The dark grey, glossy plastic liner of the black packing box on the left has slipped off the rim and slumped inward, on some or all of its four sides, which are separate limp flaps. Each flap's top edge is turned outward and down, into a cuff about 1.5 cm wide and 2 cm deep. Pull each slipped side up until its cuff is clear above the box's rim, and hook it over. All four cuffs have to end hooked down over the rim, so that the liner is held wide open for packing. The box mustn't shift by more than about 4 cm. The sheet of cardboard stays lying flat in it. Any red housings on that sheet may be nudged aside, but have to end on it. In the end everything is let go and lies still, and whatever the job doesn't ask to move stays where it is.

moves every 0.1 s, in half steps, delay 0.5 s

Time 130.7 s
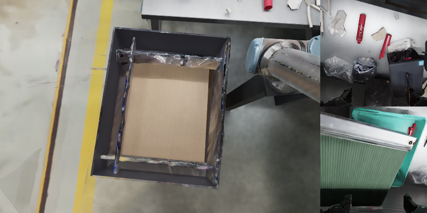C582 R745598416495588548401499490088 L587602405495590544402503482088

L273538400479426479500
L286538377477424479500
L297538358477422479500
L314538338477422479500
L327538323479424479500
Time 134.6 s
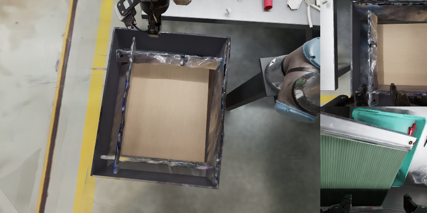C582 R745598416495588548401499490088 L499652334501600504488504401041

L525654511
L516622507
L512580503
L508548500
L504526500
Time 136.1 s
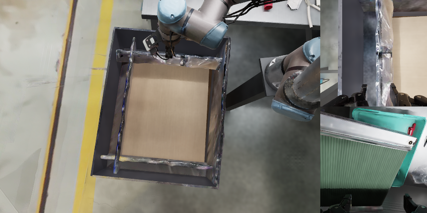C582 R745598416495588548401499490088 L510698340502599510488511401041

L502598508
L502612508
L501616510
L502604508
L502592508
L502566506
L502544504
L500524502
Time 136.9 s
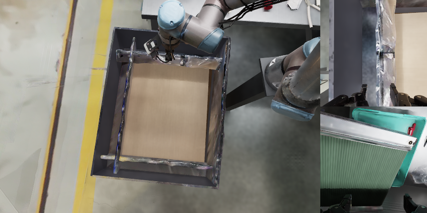C582 R745598416495588548401499490088 L510710341502599510488511401041

L500512500
L500506500
hold
hold
hold
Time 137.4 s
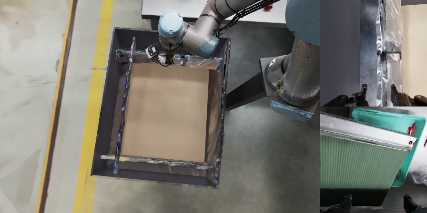C582 R745598416495588548401499490088 L510721342502599510488511401041

L500500500500500500460
L500498500500500500460
L500498500500500500460
hold
L500498498500500500468
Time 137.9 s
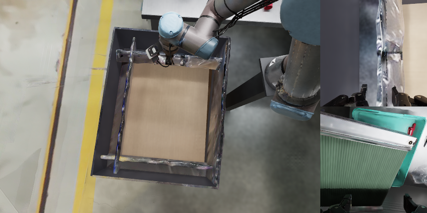C582 R745598416495588548401499490088 L510722342502599510488511401041

L500498498500500500483
L500484504500500500484
L502472508500500500484
L501440518496500502490
L503414528490500501490
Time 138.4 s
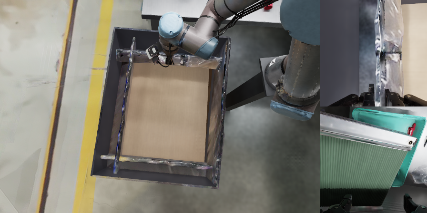C582 R745598416495588548401499490088 L510722342502599510488511401017

L504388536486500501490
L504372540482500503490
L506384546484500503490
L505400550486500503490
L507430556490500501490
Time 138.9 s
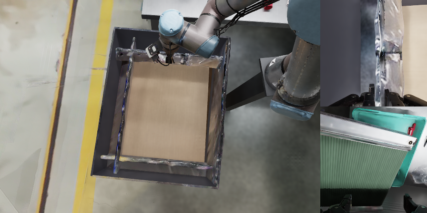C582 R745598416495588548401499490088 L510717343501600509488510401017

L507454560
L507474560
L507486560
L506494544
L504496530
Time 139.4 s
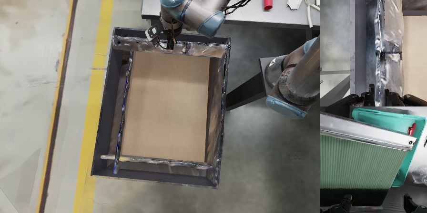C582 R745598416495588548401499490088 L511701350500600501488501401016

L503500518
L501502510
L500502506
hold
hold
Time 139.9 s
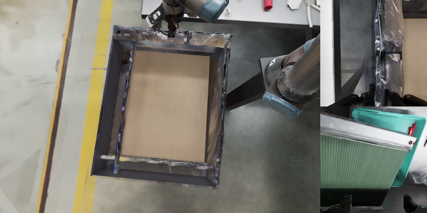C582 R745598416495588548401499490088 L512697358500600500488500401016

hold
L502508504
L502516508
L502520508
L502524506
L500524504
L500522502
L500520500
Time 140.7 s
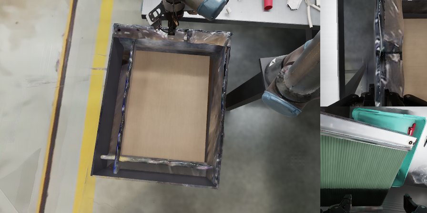C582 R745598416495588548401499490088 L512698359500600500488500401016

L500520500
L500518500
L500518500
L500518500
L500518500
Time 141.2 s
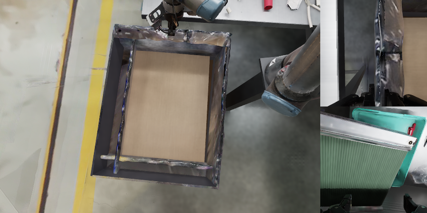C582 R745598416495588548401499490088 L512701360500600500488500401016

L500514500
L500510500
L500506500
hold
hold
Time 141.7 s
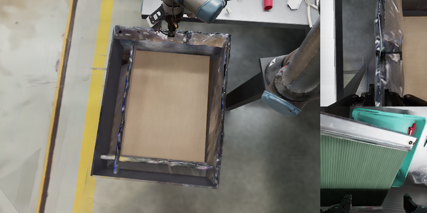C582 R745598416495588548401499490088 L512704360500600500488500401016

hold
hold
hold
L500498500500500500524
L500498500500500500524
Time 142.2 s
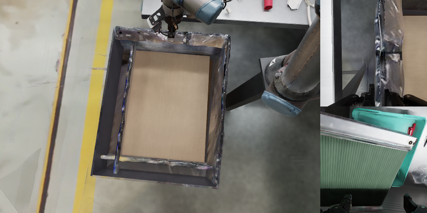C582 R745598416495588548401499490088 L512705360500600500488500401016

L500498500500500500524
L500498500500500500524
L500480500500500500523
L500462500500500500506
L491424488
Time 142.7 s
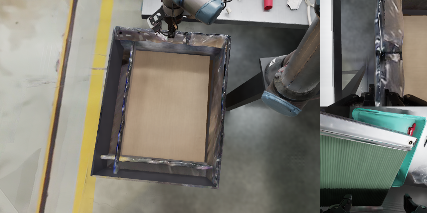C582 R745598416495588548401499490088 L512705360500600500488500401016

L481390477
L447400429502478502500
L416420384504454502500
L390450346506422504500
L371472321508396506500
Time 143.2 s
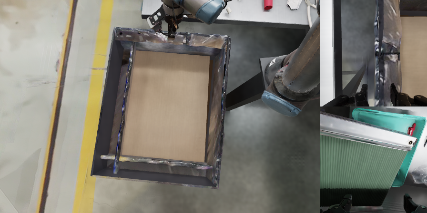C582 R745598416495588548401499490088 L512702360500600499488499401040

L364486307508374506500
L360496301508360506500
L356498299508350506500
L356500297510346506500
L356502295510350506500
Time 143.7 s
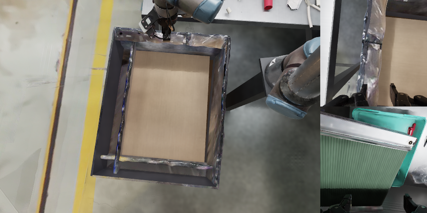C582 R745598416495588548401499490088 L501690346499600501510501400040

L356502295510356506500
L367520309508378506500
L379538324506398504500
L411554367504430504500
L437564407502456502500
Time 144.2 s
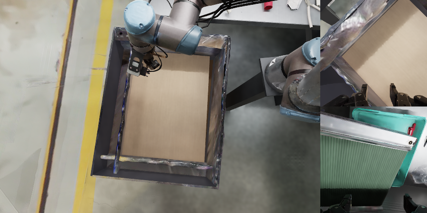C582 R745598416495588548401499490088 L480689316494600503575506434040

L463552442500476502500
L480538469500488500500
L489522483
L492512492
L496506494
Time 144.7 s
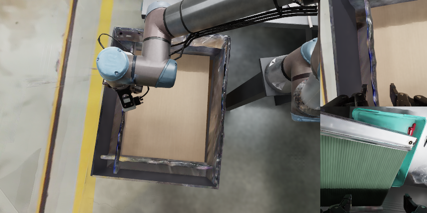C582 R745598416495588548401499490088 L463694291490600502598510483040

L496504496
L498502496
hold
hold
hold
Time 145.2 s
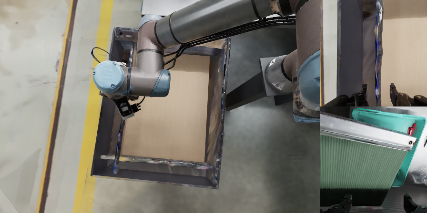C582 R745598416495588548401499490088 L460698288490600501599510488040

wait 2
L498516502
L496534502
L494570504
L492600504
L492614504
L490618503
L492606504
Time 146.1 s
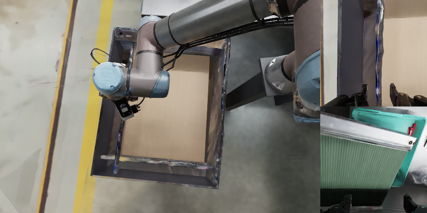C582 R745598416495588548401499490088 L460699287490599501599510488040

L494596504
L496568504
L496544504
L498524502
L498512502
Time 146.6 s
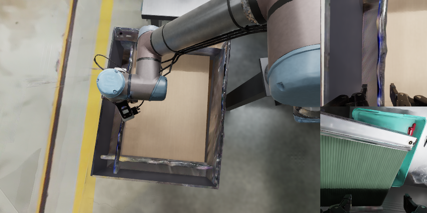C582 R745598416495588548401499490088 L458714287490599501599510488040

L500506502
hold
hold
hold
hold
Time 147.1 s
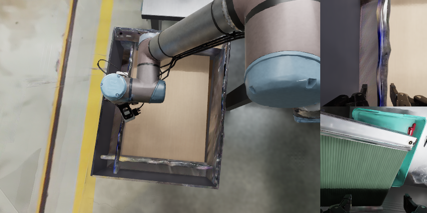C582 R745598416495588548401499490088 L457722287490600501599510488040

L500500500500500500460
L500498500500500500460
L500498500500500500460
hold
L500498500500500500468
L500498500500500500484
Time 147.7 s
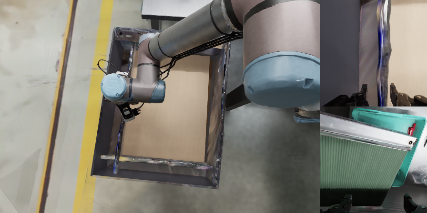C582 R745598416495588548401499490088 L457722288490600501599510488040

L496484500500500500484
L492472502500500500484
L482438503500500496490
L470408502498500492490
L464384504499500486490
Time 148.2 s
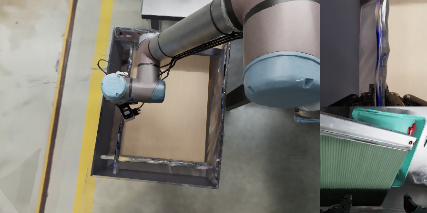C582 R745598416495588548401499490088 L457722288490600501599510488017

L458366504497500482490
L454380506499500484490
L450396505499500488490
L444426507498500492490
L440450507
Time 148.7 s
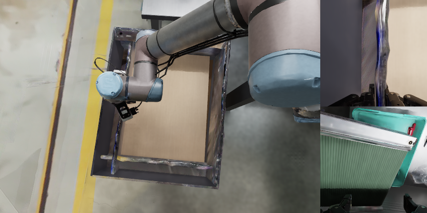C582 R745598416495588548401499490088 L455715288493600501599507488017

L440472507
L442488507
L456496506
L472498503
L484500501
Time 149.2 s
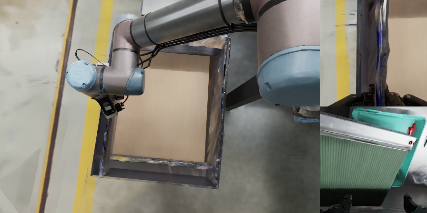C582 R745598416495588548401499490088 L448699289499600500599501488016

L492502500
L496502500
hold
hold
hold
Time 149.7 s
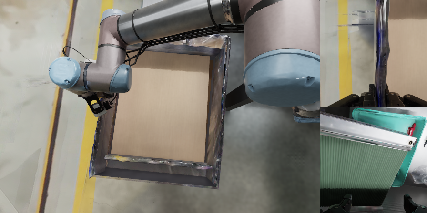C582 R745598416495588548401499490088 L441698290500600500599500488016

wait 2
L496506500
L494512500
L494518500
L494522500
L496522500
L498520500
L498518500
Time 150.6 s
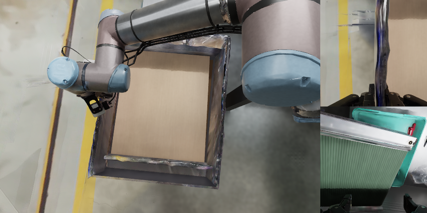C582 R745598416495588548401499490088 L440698290500600500599500488016

L500518500
L502518500
L502520500
L502518500
L502520500
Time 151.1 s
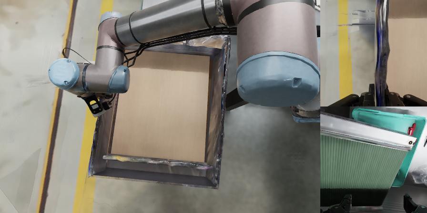C582 R745598416495588548401499490088 L439701290500600500599500488016

L502514500
L502510500
L500506500
L500504500
hold
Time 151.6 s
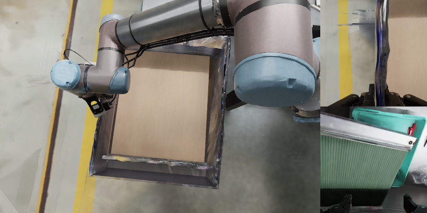C582 R745598416495588548401499490088 L439704290500600500599500488016

hold
hold
hold
hold
L500500500500500500524
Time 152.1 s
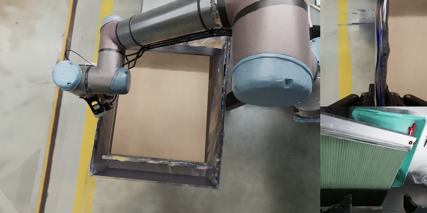C582 R745598416495588548401499490088 L439705290500600500599500488016

L500498500500500500524
L502498500500500500524
L502498500500500500524
L502482500500500500523
L500466500500500500507
L508426490
L515390481
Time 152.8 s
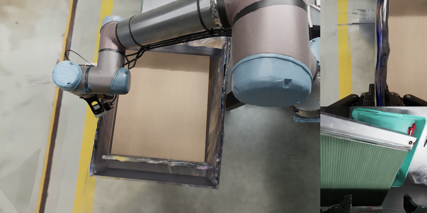C582 R745598416495588548401499490088 L439705290500600500599500488018

L551396436500478502500
L585414396498454504500
L619444360498422506500
L640468337496396506500
L649482327496374508500
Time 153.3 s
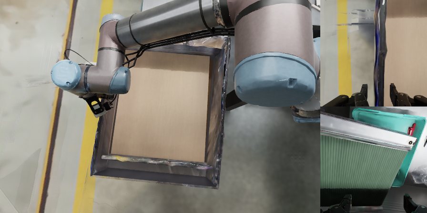C582 R745598416495588548401499490088 L440700290501600500599499488041

L653490323494360510500
L655494322494350510500
L655496322492346510500
L657498320494350510500
L657500320494356510500
